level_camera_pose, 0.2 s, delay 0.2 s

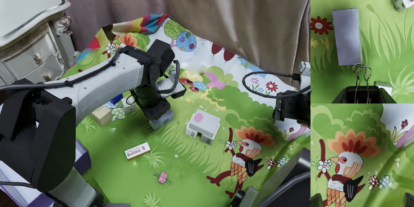R 348 501 328, 7 94 33, 97 1 -23, 71. L 2 571 391, 16 97 17, 55 5 -83, 28. Camera 698, 0 80 60, 100 0 0
R587625332507594533597501477071 L500643348516597517555505417028

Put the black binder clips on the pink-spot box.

L514641348514597518570503429023
